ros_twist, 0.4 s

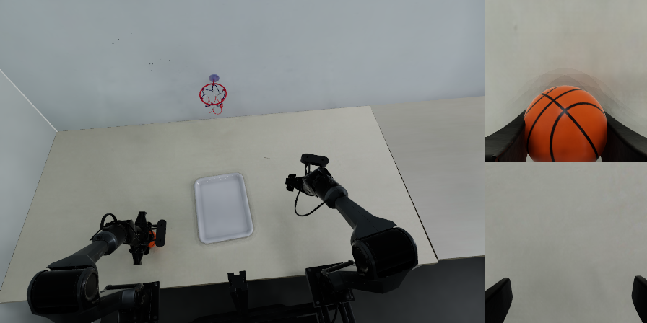R 296 -275 122, 38 -12 -92, -29 -96 0, 99. L 190 286 28, 20 -1 -98, -98 6 -20, 50. Camera -124 -31 976, 54 -3 -84, -8 -100 -2

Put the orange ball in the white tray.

right_twist: {linear: {x: 0.000, y: 0.000, z: 0.000}, angular: {x: 0.00, y: 0.00, z: 0.00}}
right_gripper: {position: 0.100}
left_twist: {linear: {x: 0.037, y: -0.065, z: 0.102}, angular: {x: -0.04, y: 0.04, z: -0.05}}
left_gripper: {position: 0.045}
